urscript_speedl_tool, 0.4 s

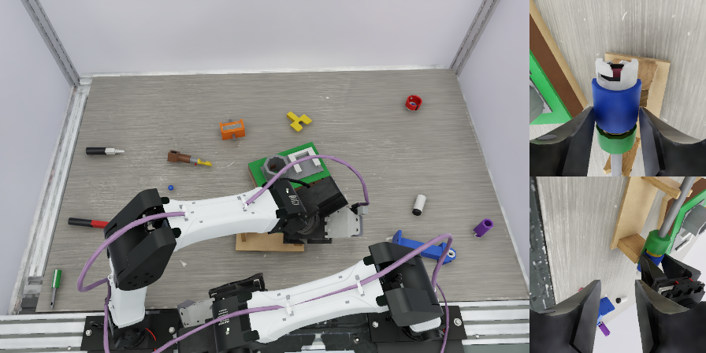R -20 825 239, -7 77 64, -22 -63 74, 32. L 67 871 391, 28 90 32, -3 34 -94, 41. Camera 959, -1 86 51, 100 1 0

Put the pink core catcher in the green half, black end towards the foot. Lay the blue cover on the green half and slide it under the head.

speedl(in_tool([0.000, 0.000, 0.000, 0.00, 0.00, 0.00]), a=5) # right
rq_move(162) # right
speedl(in_tool([-0.001, 0.002, 0.008, 0.00, -0.02, -0.01]), a=5) # left
rq_move(170) # left
